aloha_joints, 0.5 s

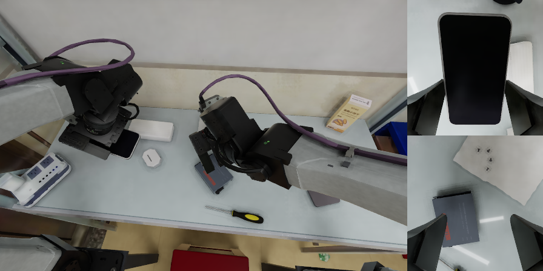R joints 50 97 64 -19 15 12, 293 -17 98, 58 30 -76, 52 -85 7, 87. L joints -20 91 70 -67 -36 -97, 294 279 131, 23 54 -81, 96 -25 11, 78. Camera 54 2 560, 52 6 -85, 7 -100 -3
[-0.347, 1.581, 1.225, -1.171, -0.623, -1.687, 0.90, 0.876, 1.696, 1.122, -0.329, 0.262, 0.207, 0.99]

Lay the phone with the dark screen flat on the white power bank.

[-0.355, 1.676, 1.219, -1.216, -0.503, -1.860, 0.43, 0.740, 1.512, 0.941, -0.385, 0.189, 0.124, 1.00]
